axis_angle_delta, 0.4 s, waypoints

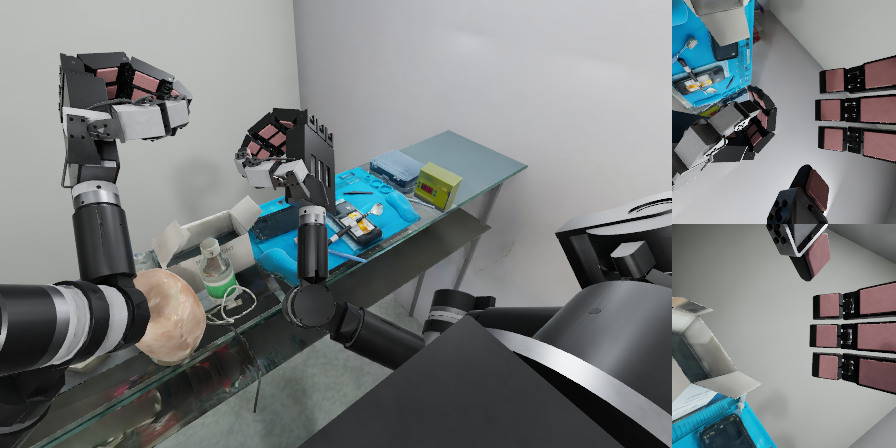R 622 -210 280, 52 46 72, 80 -55 -22, 34, tips -21 93 159, -34 126 154, -39 146 131, -36 166 105. L 606 -123 389, 3 -71 70, -95 20 24, 42, tips -21 -99 156, -31 -140 156, -39 -161 133, -36 -178 105. Base. Head -36 41. Camera 96 -37 563, 61 -43 -66, -58 -82 0

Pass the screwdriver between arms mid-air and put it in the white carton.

right position: -1.7 -3.5 -1.6; rotation: -0.81 -0.08 0.59 15.7; gripper: 3.3; thumb: 0.0 0.0 0.0; index: 0.0 0.0 0.0
left gripper: 4.1; thumb: 0.0 0.0 -0.1; index: 0.0 -0.1 0.1; middle: 0.0 -0.1 0.1
base: 0.0 0.0 0.0
head: 0.1 0.0
